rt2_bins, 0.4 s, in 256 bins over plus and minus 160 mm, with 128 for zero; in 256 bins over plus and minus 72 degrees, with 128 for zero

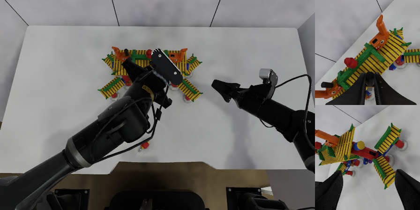R 346 -190 200, 64 63 -43, 14 -65 -75, 68. L 357 7 273, 73 -21 -65, -59 -68 -43, 10. Camera 121 4 750, 29 0 -96, 0 -100 0

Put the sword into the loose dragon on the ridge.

0 128 128 128 128 128 128 79 163 99 134 95 128 167 255
